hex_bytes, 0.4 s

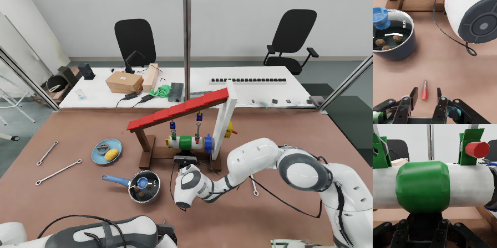R -8 839 453, 3 30 95, 100 3 -4, 41. L -105 806 35, 2 87 49, 100 0 -4, 36. Camera 930, 0 78 63, 100 0 0

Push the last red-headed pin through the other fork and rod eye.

800800800800800800FC56967A19098207E980994D
